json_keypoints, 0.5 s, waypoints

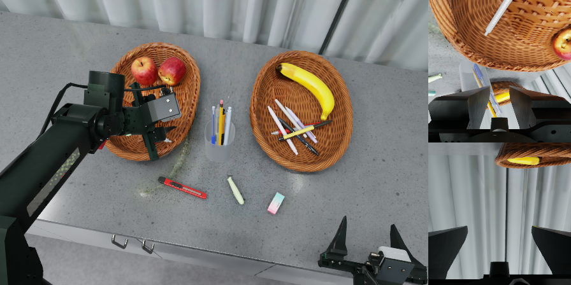R 245 -256 174, 100 -4 -6, 4 100 0, 84. L 436 155 125, 46 -53 -71, 88 40 27, 28. Camera 93 10 775, 42 5 -90, 14 -99 1
{"right": {"points": [125.1, -251.1, 181.3, 242.5, -308.3, 174.3, 247.1, -204.6, 174.2]}, "left": {"points": [380.5, 218.8, 209.9, 457.2, 164.4, 131.5, 414.9, 145.1, 118.5]}}

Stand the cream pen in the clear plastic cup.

{"right": {"points": [125.1, -251.1, 181.4, 242.4, -308.4, 174.4, 247.1, -204.7, 174.3]}, "left": {"points": [431.1, 222.7, 197.4, 466.3, 191.0, 84.5, 417.6, 193.5, 79.2]}}
